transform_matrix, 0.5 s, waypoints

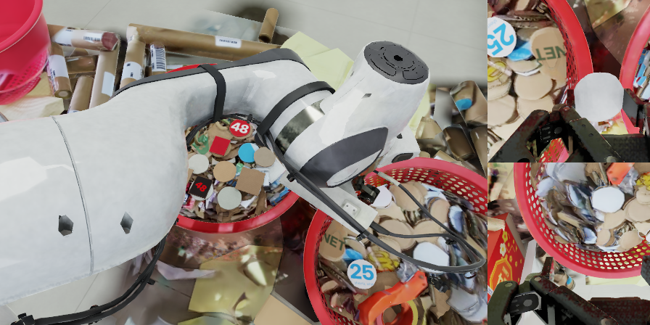R 351 -363 407, 51 1 -86, 1 100 2, 88. L 446 -61 292, 0 -1 -100, 30 96 -1, 52. Camera 157 5 876, 46 17 -87, 33 -94 0
right matrix: -0.863 0.014 0.506 0.351 0.021 1.000 0.007 -0.363 -0.505 0.017 -0.863 0.407; gripper: 0.088
left matrix: -0.955 0.296 -0.002 0.446 0.296 0.955 -0.008 -0.061 0.000 -0.008 -1.000 0.292; gripper: 0.052

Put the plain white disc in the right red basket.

left matrix: -0.963 0.268 -0.005 0.419 0.268 0.963 0.000 -0.184 0.005 -0.002 -1.000 0.261; gripper: 0.042
